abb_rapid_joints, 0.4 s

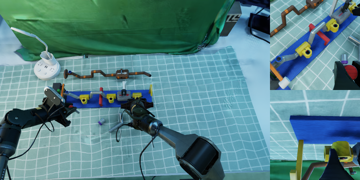R joints 46 109 -66 -57 30 -93, 393 -59 63, 65 1 -76, -2 100 0, 35. L joints 4 73 -55 -46 55 71, 317 207 193, 46 -52 -72, -71 -70 5, 18. Camera 48 -27 902, 43 -3 -90, -3 -100 2
T_ROB_R: MoveAbsJ [45.5,109.1,-66.1,-56.9,29.6,-93.3], vmax, fine, tool0;
T_ROB_R: g_MoveTo 35.1;
T_ROB_L: MoveAbsJ [4.2,72.8,-55.0,-45.6,54.9,71.1], vmax, fine, tool0;
T_ROB_L: g_MoveTo 17.6;

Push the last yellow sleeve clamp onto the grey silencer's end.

T_ROB_R: MoveAbsJ [47.8,103.4,-63.7,-53.2,33.6,-96.0], vmax, fine, tool0;
T_ROB_R: g_MoveTo 35.7;
T_ROB_L: MoveAbsJ [16.6,77.4,-55.4,-37.4,43.0,56.9], vmax, fine, tool0;
T_ROB_L: g_MoveTo 2.2;
